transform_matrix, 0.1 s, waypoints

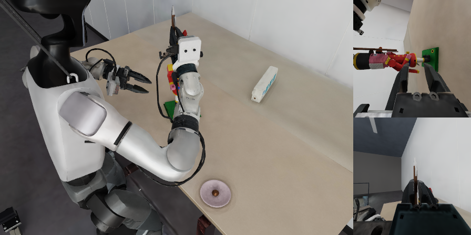R 290 -5 320, 25 83 50, 96 -29 1, 7. L 230 65 124, 67 -68 -29, -31 10 -95, 31. Camera -66 -547 624, 40 61 -69, 83 -56 0
right matrix: -0.150 0.956 0.252 0.290 -0.473 -0.293 0.831 -0.005 0.868 0.005 0.496 0.320; gripper: 0.007
left matrix: -0.670 -0.310 0.675 0.230 -0.729 0.101 -0.677 0.065 0.142 -0.945 -0.293 0.124; gripper: 0.031

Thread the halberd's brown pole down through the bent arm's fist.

right matrix: -0.149 0.956 0.254 0.290 -0.473 -0.295 0.831 -0.005 0.869 0.004 0.496 0.319; gripper: 0.000
left matrix: -0.667 -0.268 0.696 0.244 -0.740 0.129 -0.660 0.062 0.087 -0.955 -0.284 0.126; gripper: 0.030
